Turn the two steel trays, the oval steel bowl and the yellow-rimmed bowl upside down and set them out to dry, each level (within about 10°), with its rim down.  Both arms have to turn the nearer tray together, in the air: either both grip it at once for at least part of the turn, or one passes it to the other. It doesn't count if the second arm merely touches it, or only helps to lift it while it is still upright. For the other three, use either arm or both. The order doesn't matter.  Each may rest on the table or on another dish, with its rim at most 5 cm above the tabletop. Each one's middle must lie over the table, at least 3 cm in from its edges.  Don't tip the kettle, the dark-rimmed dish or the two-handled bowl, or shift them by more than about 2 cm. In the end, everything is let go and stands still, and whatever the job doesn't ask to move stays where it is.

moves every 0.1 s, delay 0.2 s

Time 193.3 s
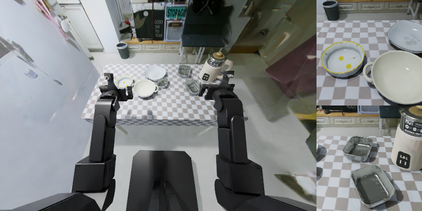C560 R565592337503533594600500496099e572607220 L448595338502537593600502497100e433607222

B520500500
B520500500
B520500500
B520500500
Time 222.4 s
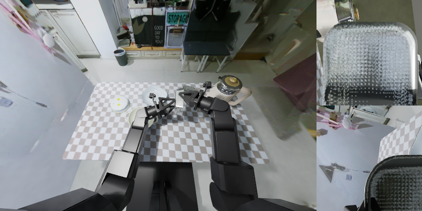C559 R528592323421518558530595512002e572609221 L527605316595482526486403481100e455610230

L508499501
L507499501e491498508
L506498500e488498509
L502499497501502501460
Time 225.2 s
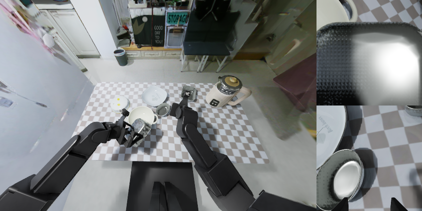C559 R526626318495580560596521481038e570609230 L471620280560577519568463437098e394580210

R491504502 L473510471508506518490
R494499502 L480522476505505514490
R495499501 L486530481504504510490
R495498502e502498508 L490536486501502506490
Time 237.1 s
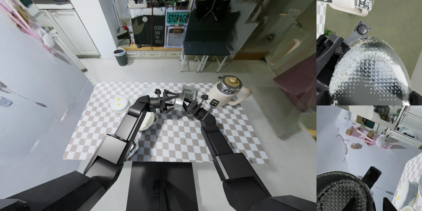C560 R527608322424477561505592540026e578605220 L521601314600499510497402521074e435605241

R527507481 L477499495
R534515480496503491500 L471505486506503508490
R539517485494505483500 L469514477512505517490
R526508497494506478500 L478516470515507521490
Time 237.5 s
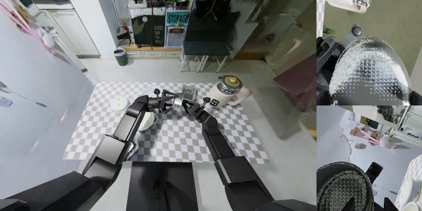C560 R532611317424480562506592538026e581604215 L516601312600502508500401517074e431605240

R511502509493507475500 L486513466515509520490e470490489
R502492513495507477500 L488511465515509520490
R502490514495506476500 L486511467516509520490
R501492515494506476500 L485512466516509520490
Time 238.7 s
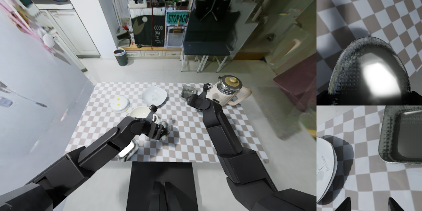C560 R541620332479569569590541487035e581603232 L497622279560579513570455445074e403594234

R490517533489505476500 L490513469509507516490e497499486
R491518535490505477500 L489519472509506515490e499500483
R491520533490505479500 L492523472507506512490
R496519527491505482500 L490530477505505511490
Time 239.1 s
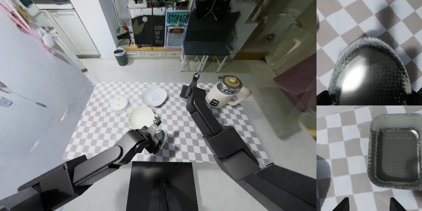C560 R539622345509579561596509474036e573600253 L493627269542588524572484432074e401593230

R498518522491504484500 L487536481504503511490
R501514515493503487500 L487537486502502509490
R500511511495502491500 L491534487499501506490
R501507505497501494500 L491528494499500504490
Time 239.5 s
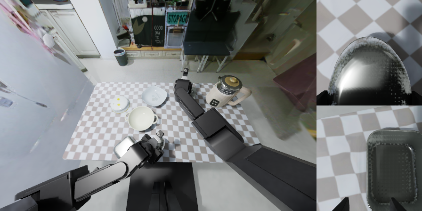C560 R537626355529581552594487469036e565594268 L492637263534589530569498428074e402594226

R502505501498501497500 L494523496498500503490
R502503500 L495518495498500502490
R501502500 L496514496
L497509496
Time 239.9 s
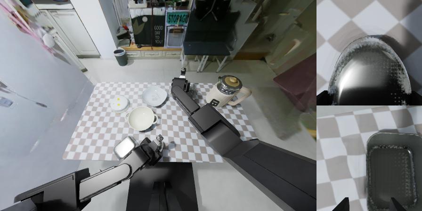C560 R538627356532581550593483468036e563593271 L490645263531590531569501427074e402594225

L495509495497500502490
L495508495497500502528
L495508495497499502528
L495506496498499502524
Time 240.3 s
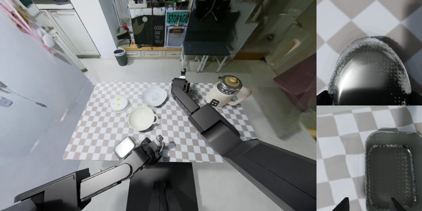C560 R538628356533581549593482468036e563592271 L490646263532589531568501427075e402594225

L497501496498500501506
L497495496
L497491496
Re504496503 L497483496
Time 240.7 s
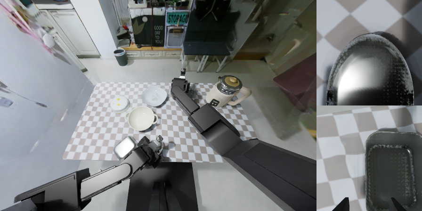C560 R538628356533581549593482468036e563592272 L489647262530591529568501427100e402594225

Re505496504 L496477495
R502499501 L493470495e492493491
R505500500 L493465494e491493491
R504500499 L492465494
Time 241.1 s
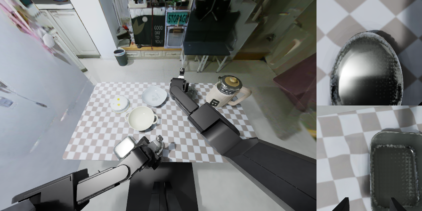C560 R536627357533580550593482468036e562592273 L489640260530591528568500427100e400593224

R502500499 L490467495
R502500499 L492480497
R503500500 L495491499
R502499500 L496497501
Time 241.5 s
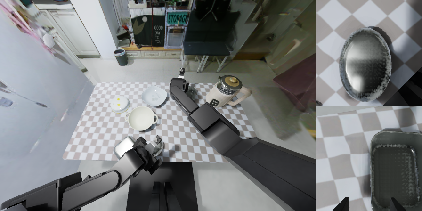C560 R536628356532581549593482468036e563592273 L487629258532591528568499427100e398591222

R503499500 L496498501
R502499500 L496498501
L496498501
L497498500
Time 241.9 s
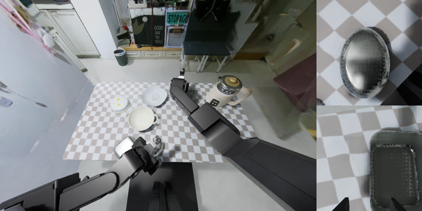C560 R537628356533581549593482468036e563592273 L487629258531591528568499427100e398591222

L498498500
hold
hold
hold
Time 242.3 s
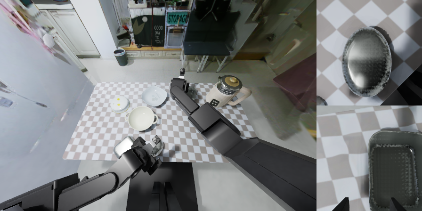C560 R537628356533581549593482468036e563591274 L486629258531591529568500427100e397591222

hold
R505510509497499501500
R510520519494499502500
R518525522492502501500
R516526520492503501500
R511526514493502501500
R503525510493502502500
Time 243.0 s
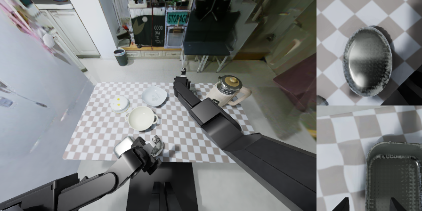C560 R544636365531584544594481471036e563588278 L486629258531591529568500427100e397591222

R498520507493502503500
R498515506494502503500
R497510505496501502496
R495509502497501502500
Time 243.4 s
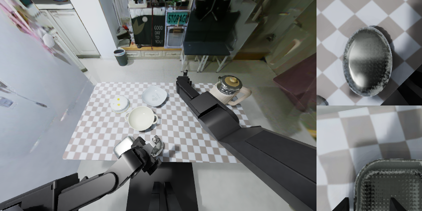C560 R547643369530587538594481470036e560583283 L486629258531591529568500427100e397591222

R491506499
R489503498
R489501498
R488501498
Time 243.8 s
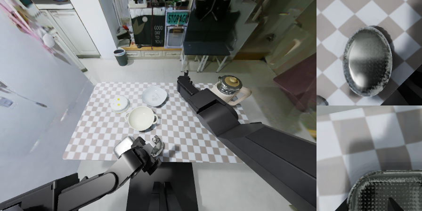C560 R549646370531588536593480470033e559581285 L486629258531591529568500427100e397590222

R488500498499500502490 L501497506497498495500
R488501498499500502490 L503494512494497490500
R491500499500499501472 L501490523493495487500
R497500499500500500478e501495503 L502487531492495485500
R500499500500500500492e503495504 L502486535492494485500
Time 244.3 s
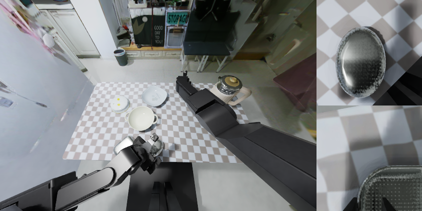C560 R545646369529589536594481470009e558581285 L487628259542589519570482431100e395589223

R502499500500498498500 L501489535492494485500
R502490497501500501500 L501492533491494484500
R500480494501501504500 L498494533490493486500
R498458493505500509498 L499495534490493486500
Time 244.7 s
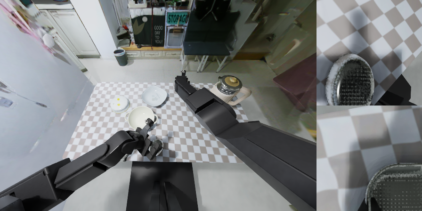C560 R543645368527590534594483471002e559582285 L491622269563577509566453441100e393587228

R497444491507500513498 L502494534490493484500
R491442485511500519498 L503495534489493484500
R484449477512500525498 L507495534488493484500
R481463468510500529498 L509495534488493483500
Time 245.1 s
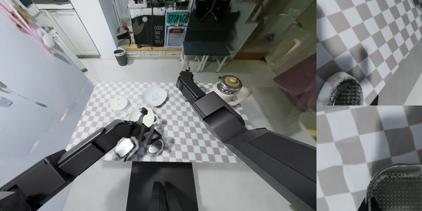C560 R542630363514591538595499468002e567587277 L491618279578562502556430456100e393587230

R486469467510501528498 L510496534489493483500
R488470468510502528498 L511498533488493484500
R488470467510502528498 L513497532488493483500
R487471467510502528498 L514497533488493482500e530518508
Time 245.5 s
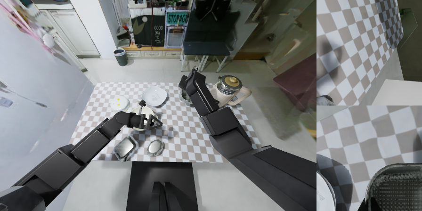C560 R535620350479585548586539468002e572597260 L495615290591542500540412474100e399591233

R484471466509502528498 L515499532487493483500
R481470466509502529498 L516499532488493483500
R477468466509501529498 L516497530489494483500
R482472468508501527498 L513499528489494486500
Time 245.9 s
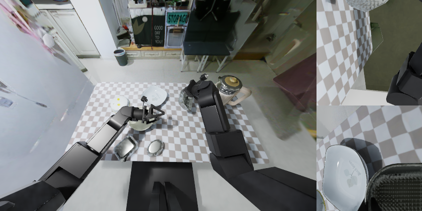C560 R532612338453566559564571472002e569605240 L501613300598518502518402492100e409597235

R485473470508502524498 L513499524491495487500
R488477475506502520498 L511498520493496489500
R487479478505500518498 L510498518493496491500
R490482486504500513498e499499481 L508497515495497493500
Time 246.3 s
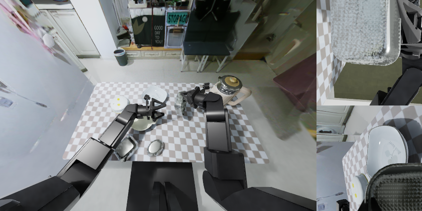C560 R527605326437542565538590478002e560608224 L506613308600502507501400506100e417601238

R492485489504501510498e505498486 L506497512497498494500
R493489492503499505498 L505497508498499496500
R493493494501497502498 L503498506
R493492497501497501498 L503496505
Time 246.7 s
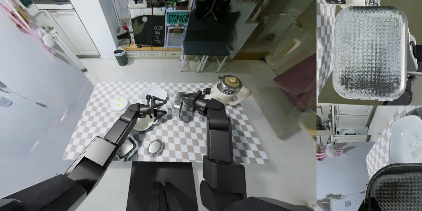C560 R525602323434531569525595481002e557609217 L507613311599496510495401511100e421602239

R494492497501498501498 L503496505
R494492497501498501498 L503496505
R493491497502497501498 L503496505
R495493498 L503496504
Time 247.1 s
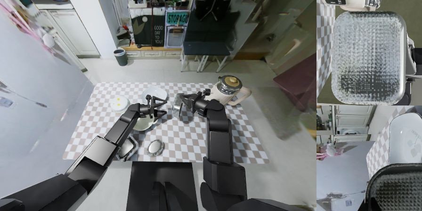C560 R525602322434531568524595481002e557609216 L507613311599496510494401511100e422602239

R499497499 L502497502
R499497500
R499498500
hold
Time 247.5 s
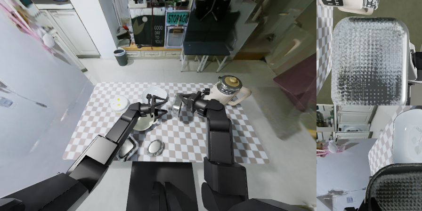C560 R524600322432530567524595483002e558609216 L508612312599495510493401511100e423602240

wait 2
L510498501501500499500
L520498502503500498500
L525497502
Re511498501 L523500500
Re513498501 L518501500
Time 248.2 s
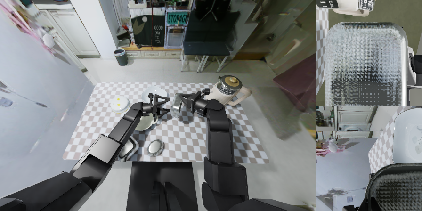C560 R524600322432529567524595483002e559609216 L514611313599491511490401509100e426603242

L516501500
L513501499
L510501499
L507500499
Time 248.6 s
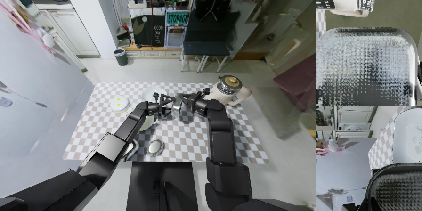C560 R524600322432530567525595483002e561608216 L519611314599491511490401509100e430604243

Re509498501 L505500498
Re510498501 L503500498500501501460
L503500498500501501460
L503499498501501501460
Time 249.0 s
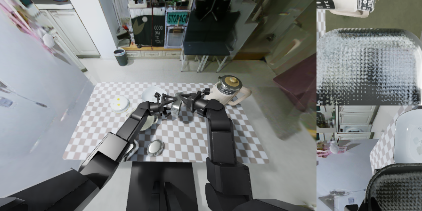C560 R523600322432529567524596483002e562608216 L521611314599491510490401509096e431604244

L502499498501501501460
R501500500500500500524 L502499498501501501460
R500500499500500500524
R502498497500500500518
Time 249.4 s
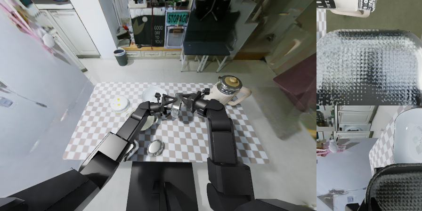C560 R524600322432529567524595483008e563608217 L521611314599492510491401509096e432604244

R504496495
R515492487 L488500499
R524490478 L477501497
R544488473 L480505486506501509490
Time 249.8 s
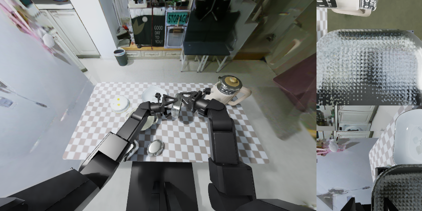C560 R524599320430528566524596484025e566608214 L521612313599492509492401509096e430604244

R555485473 L487509477511503517490
R563490484501504499534 L502506466513507519490
R562495493500503499534 L510503465514508520490e487496491
R554499499499503499540 L511500465515508520490e490497492
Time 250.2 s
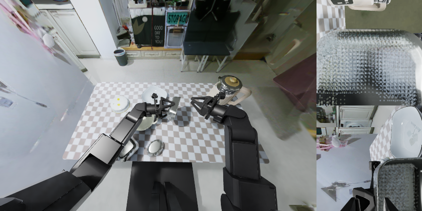C560 R542595309430528566523596484039e574605206 L517616307599513505513401496096e424602242

R549504500498503499524 L511500466515507519490
R535505499498503500532 L511502464515508519490
R528506500498503500522 L511502464514508520490
R516505499499502501512 L511502463514508520490
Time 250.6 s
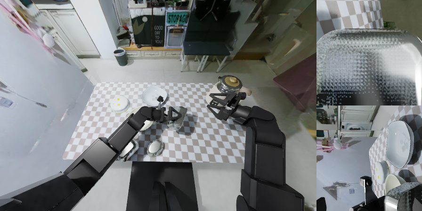C560 R558593308431529567525596485088e582602203 L521620296590543503542414472096e421601241

R511505500 L512500463514508519490
R506505500 L513500463513509518490
R505504500 L514500463513509518490
R505504500 L514500467513508518490
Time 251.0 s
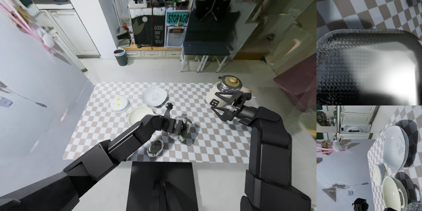C560 R561593308431528567525596485099e584601202 L523625283572569507563439452096e423601244

R505504500 L518497468512509516490
R504503500 L517499470511508515490
R502501500 L515503472510507514490e527505503
L512511474509507513490e524505499
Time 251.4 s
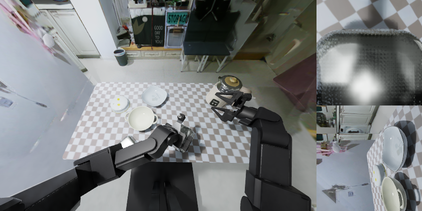C560 R562594308432529567524596484099e584601202 L526627272551584518572470437096e430603247

L510520475507505513490
L504530478505504513490
L504534478503504511490
L501533485502502508490
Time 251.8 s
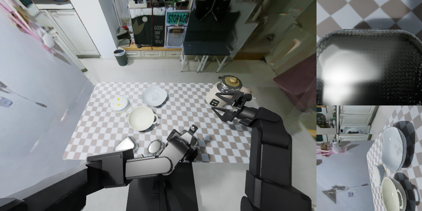C560 R562594308432529567524596484099e584601202 L530632265537589527570492429096e438604248

L501530489501501505490
L499525493500500503490
L499521494
L499515494
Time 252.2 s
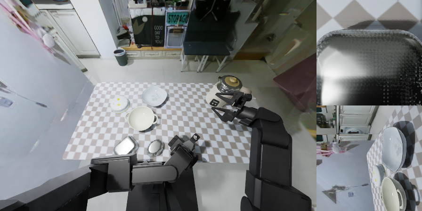C560 R562594308432529567524596483099e584601202 L530643263531590531569501427096e440605245

L499512495
L500507494
L500505495
L499504495498500501514
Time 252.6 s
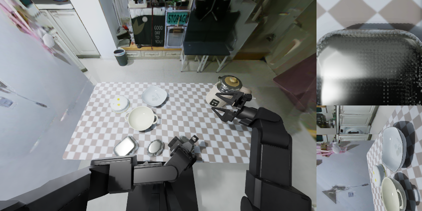C560 R562594308432529567524596483099e584601202 L530646262531590531569501427096e440606244

L499504495497500501505
L499502495498500501505
L499499496
L499495496
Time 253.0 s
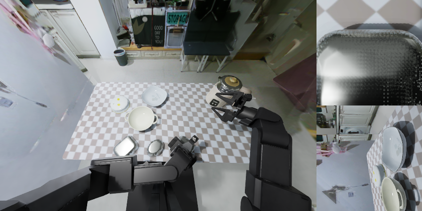C560 R562594308432529567524596483099e584601202 L530647262531590530568501427099e440606244

L499490495
L499482495
L498477494
L497470493
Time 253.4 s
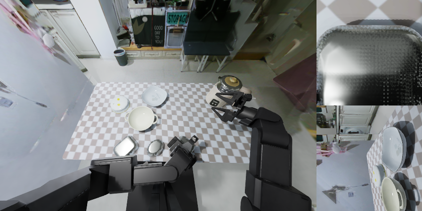C560 R562594308432529567524596483099e584601202 L529645261529591529569501428100e440606244

L496465493
L495465493e496500495
L493469494e495500493
L494482496
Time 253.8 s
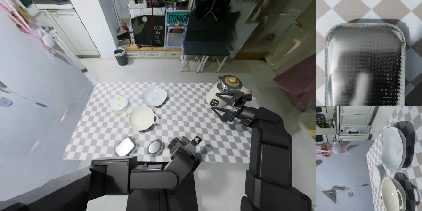C560 R562594308432529567524596483099e584601202 L529633258530591529568501427100e441606244

L496494496
L496499498
L496500498
L496500498
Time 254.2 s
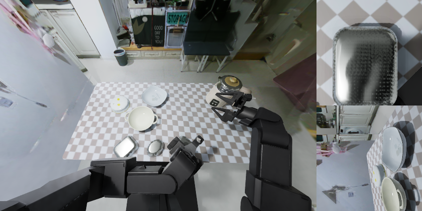C560 R562594308432529567524596483099e584601202 L528628258531590529568500427100e440606243

L496500498
L497499499
L498499500
hold
hold
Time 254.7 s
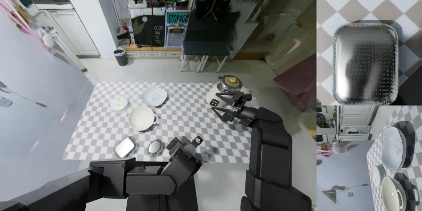C560 R562594308432529567524596483099e584601202 L527629257531591529568500427100e439606243

hold
hold
hold
hold
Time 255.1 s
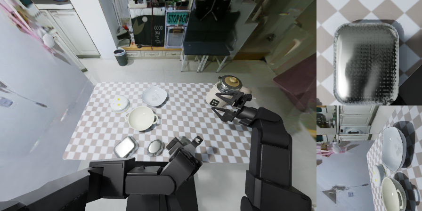C560 R562594308432529567524596483099e584601202 L527629257531591529569500427100e439606243

hold
hold
hold
hold
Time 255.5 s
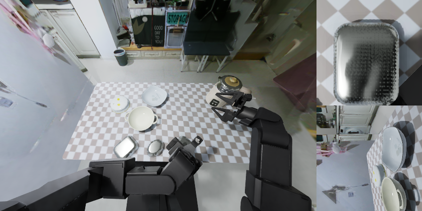C560 R562594308432529567524596483099e584601202 L527629257531591529569500427100e439606243

hold
hold
hold
hold
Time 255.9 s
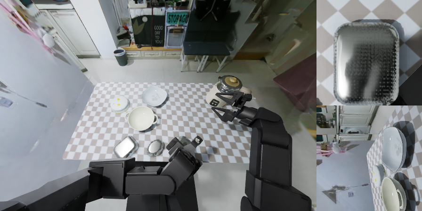C560 R562594308432529567524596483099e584601202 L527629257531591529569500427100e439606243

done
